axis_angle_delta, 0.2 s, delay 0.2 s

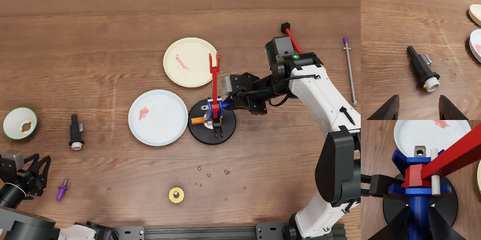R 341 -87 140, -5 69 -72, 100 9 1, 17. L 211 418 111, 84 -32 -44, -23 -94 23, 36. Camera 36 40 917, 32 1 -95, -2 -100 -1

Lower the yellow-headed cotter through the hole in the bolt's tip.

right position: 0.0 0.0 0.0; gripper: 0.0
left position: -2.9 8.4 -2.3; rotation: 0.60 0.08 0.80 13.0; gripper: 3.7
